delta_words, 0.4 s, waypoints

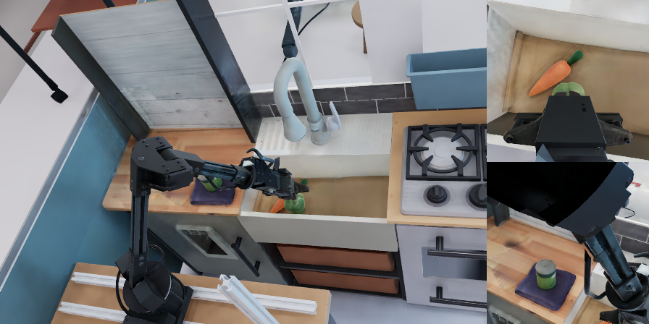R -187 866 546, 2 94 35, 100 1 -8, 3. Camera 988, -26 77 59, 95 33 0

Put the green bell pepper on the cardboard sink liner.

R right 1 down 11 near 3 cw 1 open 23
